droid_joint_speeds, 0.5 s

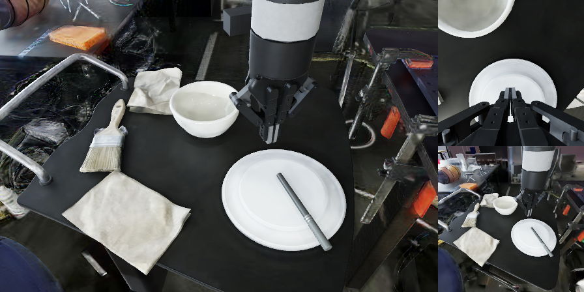R joints -183 -69 134 -154 -90 60, 426 112 94, 0 0 -100, -89 -45 0, 1. Camera 457 457 393, 10 -71 -70, -99 -12 -1

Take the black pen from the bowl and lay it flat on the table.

[0.14, -0.02, 0.04, -0.02, 0.00, 0.14, 1.00]
